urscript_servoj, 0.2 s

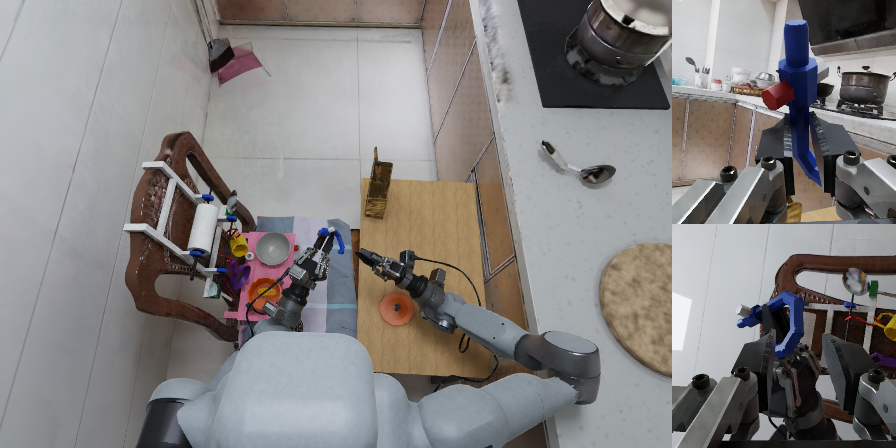R joints -19 32 -67 84 133 -16 -71, 416 -86 370, 36 87 33, 12 31 -94, 34. L joints 80 -72 -1 -112 -16 -22 -1, 444 -3 426, 86 -44 26, -49 -85 20, 12. Camera 28 -34 1420, 41 2 -91, 5 -100 1
servoj([-0.3392, 0.5613, -1.1772, 1.4718, 2.3183, -0.2814, -1.2326]) # right
rq_move(170) # right
servoj([1.4016, -1.2527, -0.0170, -1.9498, -0.2876, -0.3809, -0.0124]) # left
rq_move(225) # left

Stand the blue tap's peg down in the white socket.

servoj([-0.3275, 0.5857, -1.1663, 1.4860, 2.3367, -0.2719, -1.1870]) # right
rq_move(168) # right
rq_move(255) # left
